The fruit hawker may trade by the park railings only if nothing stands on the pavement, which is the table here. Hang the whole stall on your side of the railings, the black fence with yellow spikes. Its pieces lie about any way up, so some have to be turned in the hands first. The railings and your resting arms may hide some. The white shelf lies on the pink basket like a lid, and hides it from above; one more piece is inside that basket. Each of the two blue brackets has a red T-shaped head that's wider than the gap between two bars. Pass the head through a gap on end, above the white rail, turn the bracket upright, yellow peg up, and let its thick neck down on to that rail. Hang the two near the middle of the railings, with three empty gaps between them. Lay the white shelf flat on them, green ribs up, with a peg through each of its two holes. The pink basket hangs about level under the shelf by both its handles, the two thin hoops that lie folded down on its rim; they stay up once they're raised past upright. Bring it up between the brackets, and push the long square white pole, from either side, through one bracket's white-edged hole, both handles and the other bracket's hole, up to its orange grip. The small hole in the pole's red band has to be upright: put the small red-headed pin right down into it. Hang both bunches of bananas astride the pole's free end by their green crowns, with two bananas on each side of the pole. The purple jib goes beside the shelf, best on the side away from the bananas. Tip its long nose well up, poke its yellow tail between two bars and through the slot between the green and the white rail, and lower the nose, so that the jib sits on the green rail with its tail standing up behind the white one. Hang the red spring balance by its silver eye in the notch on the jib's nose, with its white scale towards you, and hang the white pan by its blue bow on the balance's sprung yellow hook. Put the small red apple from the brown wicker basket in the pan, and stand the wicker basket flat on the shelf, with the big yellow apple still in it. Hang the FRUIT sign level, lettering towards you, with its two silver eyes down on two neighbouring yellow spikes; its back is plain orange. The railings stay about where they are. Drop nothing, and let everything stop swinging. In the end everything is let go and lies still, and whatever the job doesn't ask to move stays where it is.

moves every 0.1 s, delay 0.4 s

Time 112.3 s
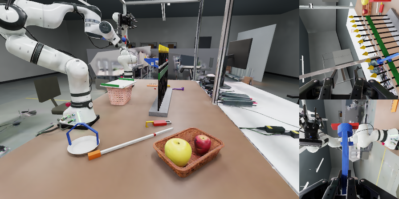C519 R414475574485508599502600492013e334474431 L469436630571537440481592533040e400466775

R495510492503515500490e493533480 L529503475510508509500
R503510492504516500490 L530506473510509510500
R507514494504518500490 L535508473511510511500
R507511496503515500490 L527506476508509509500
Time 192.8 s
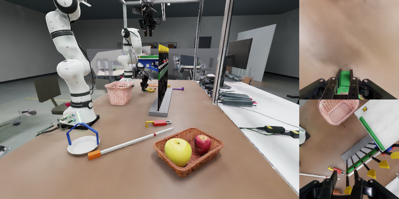C519 R497475513503600504573495568040e390443469 L478609650481597487436498577021e443448696

L502503503501500499510
L501502503
L500501502
hold
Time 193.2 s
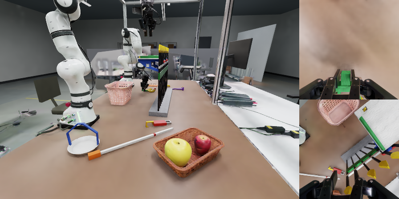C519 R497475513503600504573495568040e390443469 L479610649483598486436500577033e444448696

hold
hold
hold
hold
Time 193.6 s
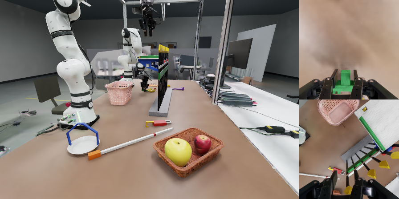C519 R497475513503600504573495568040e390443469 L479610650484598487436499577038e444448695

L501492502
L502485503
L505468504
L505452506
L503439508498498502500
L500432511497498502500
L495447511497498503500
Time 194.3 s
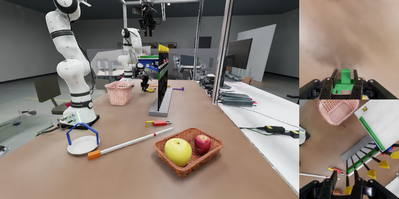C519 R497475513503600504573495568040e390443469 L481609650485598489437499578038e443447699

L491465510498498503500
L488483508499498503500
L488493507
L489497506
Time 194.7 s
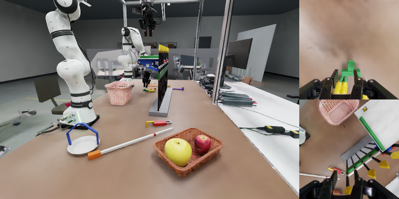C519 R497475513503600504573495568040e390443469 L486594651486598488437500578038e439443711

L491497505
L493496503
L495496501
L497497500
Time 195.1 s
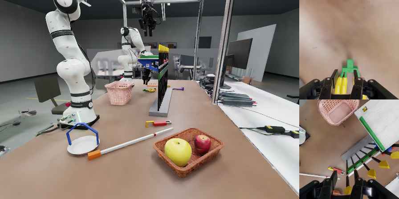C519 R497475513503600504573495568040e390443469 L485590652485598487436501577038e436442719

L498498499
hold
hold
hold
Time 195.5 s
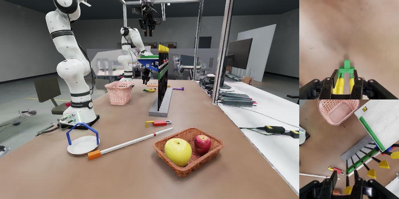C519 R497475513503600504573495568040e390443469 L483590653483598487436499577038e435442720

hold
hold
hold
hold
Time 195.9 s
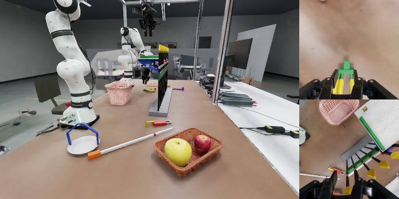C519 R497475513503600504573495568040e390443469 L483589653483598487436499577038e434442721

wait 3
L489494494497497504500
L476487488494493509500
L474485487493493509500
L468480482490491511500
L464476479488490513500
L468479482489491511500
L468478479487492511461
L466476476485491512461
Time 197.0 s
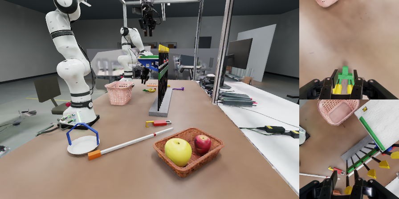C519 R497475513503600504573495568040e390443469 L478587651478596483432497574038e434442723

L473480480487493510464
L473478477485492510474
L474476473483491510484
L479480477486493508494
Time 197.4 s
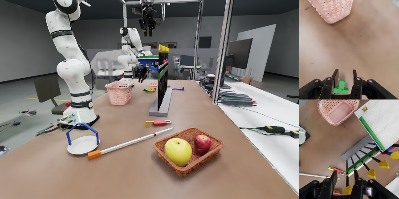C519 R497475513503600504573495568040e390443469 L468582644469590471425495566025e432442729

L480478473484493508500e497502514
L482475468482491508500
L484470460480490508500
L486468456479489508500
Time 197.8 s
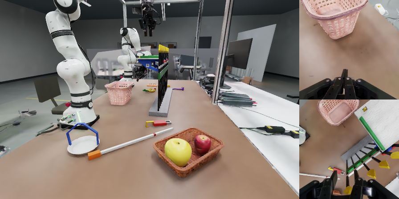C519 R497475513503600504573495568040e390443469 L461576637463583458420495560000e431442733

L493476468484492505500
L500484480490495502500
L505491490494497499500
L507493493496497499500
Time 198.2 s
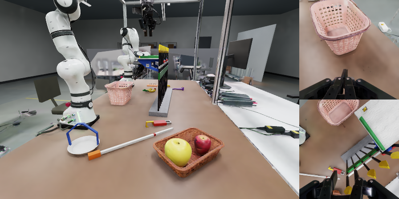C519 R497475513503600504573495568040e390443469 L455569627460571441415496553000e432443735

L507494494496497499500
L506494494496498499500
L505496495497498498500
L504498497
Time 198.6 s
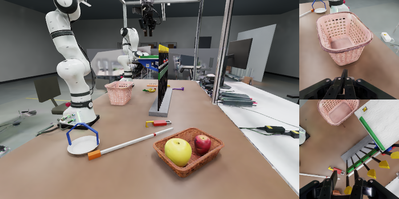C519 R497475513503600504573495568040e390443469 L453567623460566436414497551000e433443736

L502499499
L502501500
hold
hold
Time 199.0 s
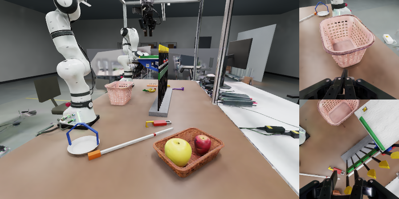C519 R497475513503600504573495568040e390443469 L454565622461564433413499550000e433443737

hold
hold
hold
L495509492501501500500
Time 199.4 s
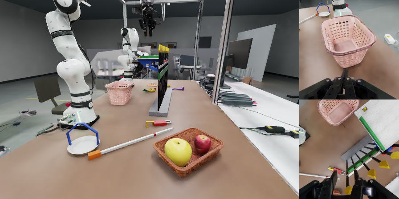C519 R497475513503600504573495568040e390443469 L455565622462564433413500549000e433443737

L491517484
L489525477501502500500
L490532472502503500500
L492536469503503499500
L492538467503504499500
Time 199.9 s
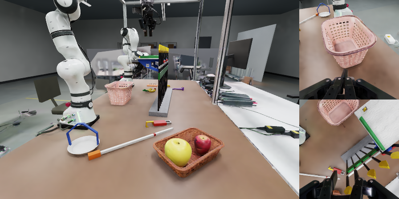C519 R497475513503600504573495568040e390443469 L454565621462563432413501549000e433443734

L492534469503504500500
L493531473502503500500
L495525478502502501500
L496521482
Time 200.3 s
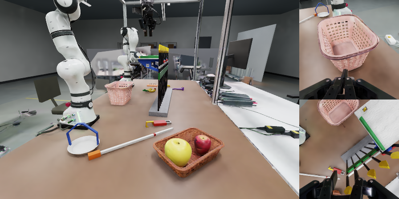C519 R497475513503600504573495568040e390443469 L450572614462563433413501550000e435442723

L496517484
L495515485
L496511488
L497509492
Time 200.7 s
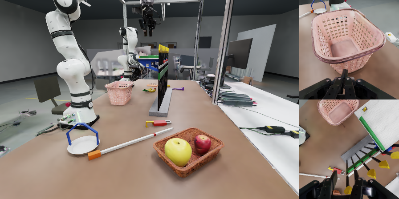C519 R497475513503600504573495568040e390443469 L448579608462565435414501551000e435443710

L499506494
L499505495
L499499496
L499494496
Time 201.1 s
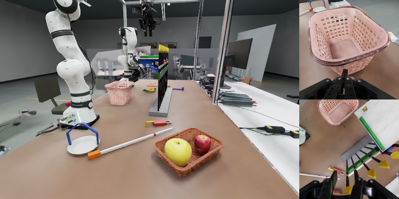C519 R497475513503600504573495568040e390443469 L447582605462566435414500551000e435444705

L500490497
L499486498
L498483500
L498480502
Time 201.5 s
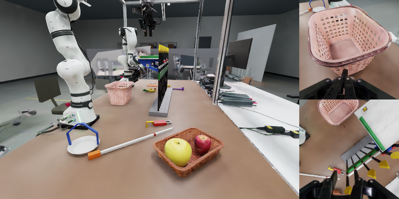C519 R497475513503600504573495568040e390443469 L447582605461565435414500551000e435444704

L498479503
L499480504
L498480504
L497480504
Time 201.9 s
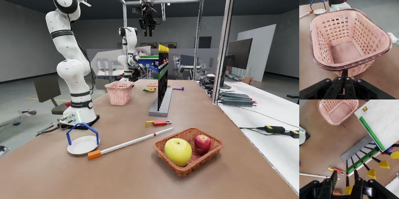C519 R497475513503600504573495568040e390443469 L447579603461564434414501552000e435444705

L496480503
L496480502
L495481501
L496482500
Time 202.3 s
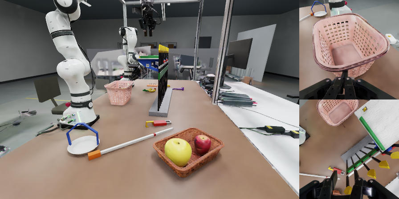C519 R497475513503600504573495568040e390443469 L447574602461564434414501552000e435443709

L496480498
L496477495
L496473490
L496471487
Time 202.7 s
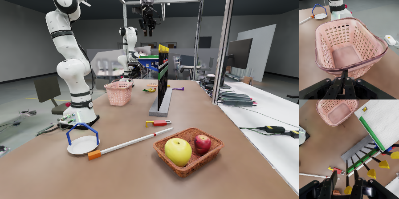C519 R497475513503600504573495568040e390443469 L446569601460564434414501552000e434442713

L495472484
L495474482
L495477480
L495480478
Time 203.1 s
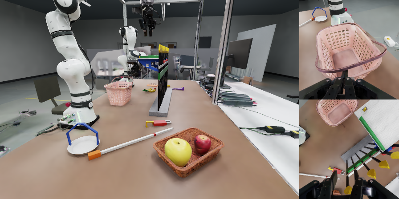C519 R497475513503600504573495568040e390443469 L445562597460563434415500552000e434442717

L495483476
L495486474
L495491472503500499500
L495496470503500499500
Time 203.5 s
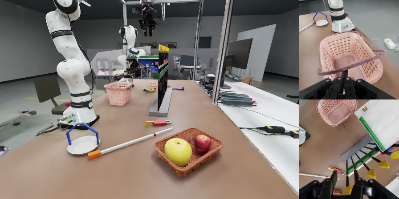C519 R497475513503600504573495568040e390443469 L443554591460563434415500552000e433442719

L497501471504500499500
L498504472504500499500
L499506475504499499500
L500506477504499499500
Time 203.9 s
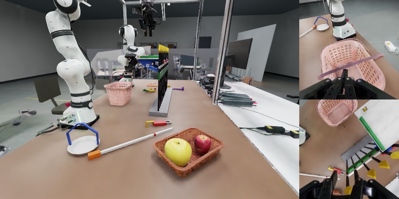C519 R497475513503600504573495568040e390443469 L440548584459562433415501553000e432442717

L500507478504499499500
L499506478504499499500
L501507484503499499500
L502507489503499499500
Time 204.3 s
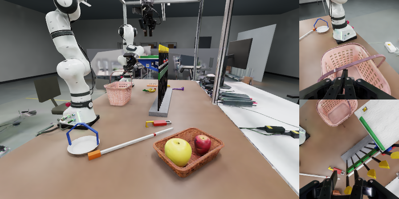C519 R497475513503600504573495568040e390443469 L439547577459562433415501553000e432442712

L503507494503499499500
L503506496503499500500
L507499505503499500500
L511493514503499500500
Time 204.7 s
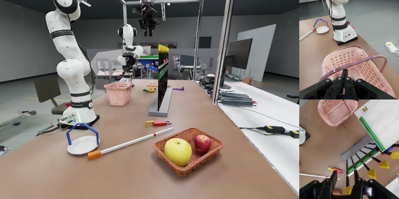C519 R497475513503600504573495568040e390443469 L438547572459563434415501553000e431443708

L515487522
L517481529
L516479535
L514478540e497496546
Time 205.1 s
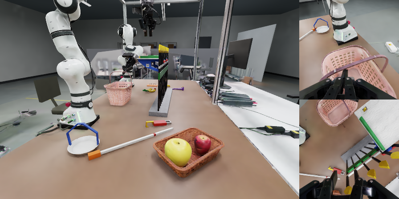C519 R497475513503600504573495568040e390443469 L438548572459564434415500553000e431443708

L507485534e495497537
L501491527
L497498520
L494502515503502501500
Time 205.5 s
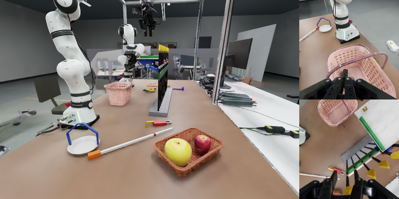C519 R497475513503600504573495568040e390443469 L444542577462564434414502551000e432442713

L495503513503502501500
L496502512502502501500
L498500510
L499499507
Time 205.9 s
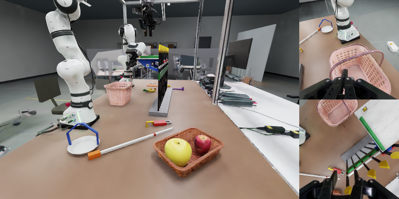C519 R497475513503600504573495568040e390443469 L446539580462564433414502551000e431442719

L499499504
L499499502
hold
hold
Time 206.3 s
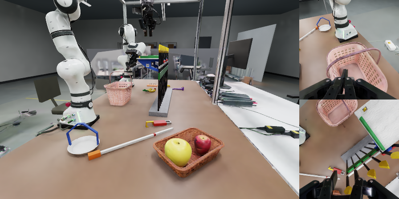C519 R497475513503600504573495568040e390443469 L445540583460565435415500552000e431442720

hold
hold
hold
hold
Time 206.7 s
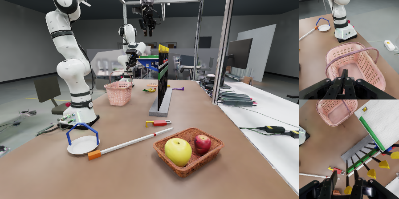C519 R497475513503600504573495568040e390443469 L445540584460564435415500553000e431442721

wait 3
L488505499508499503500
L475510499516499507500
L465512500522499508500
L463512498524498508500
L465511497525496506500
L466511498526495505500
L467510499526494503500
L468509500526493501500
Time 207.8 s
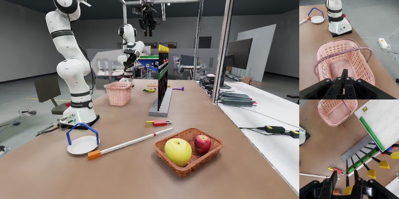C519 R497475513503600504573495568040e390443469 L435542586455573448415485551000e430442720

L469508501526492498500
L470507502526491496500
L471506503524490494500
L472506503523489492500
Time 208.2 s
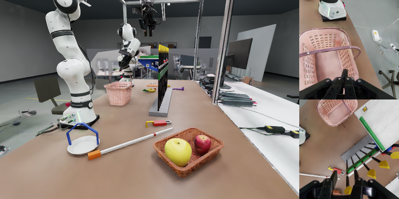C519 R497475513503600504573495568040e390443469 L426545588455582464414471542000e429442718

L474505503521488490500
L475505503520487488500
L476505503517487486500
L476505503516486485500
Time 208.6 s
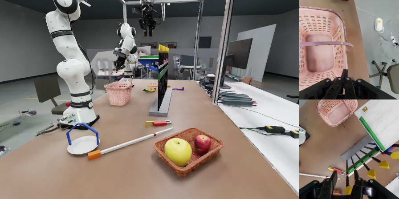C519 R497475513503600504573495568040e390443469 L416547592461591483409466525000e427442714

L477505502513486484500
L478504501512486483500
L480505500509485482500
L481505499507485481500
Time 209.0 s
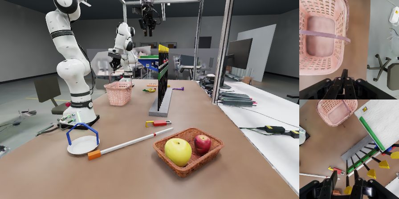C519 R497475513503600504573495568040e390443469 L410549596476597498403476506000e425442711

L482506498504485481500
L483506497502486480500
L484507496499486480500
L484507494497486480500
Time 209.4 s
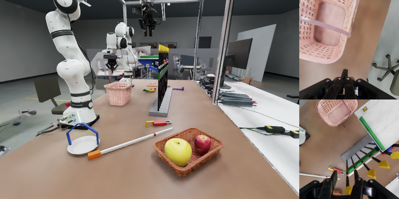C519 R497475513503600504573495568040e390443469 L405551600498600508401499486000e423443708

L485508492495486481500
L485509491493486481500
L485510489491487482500
L485511487489488482500
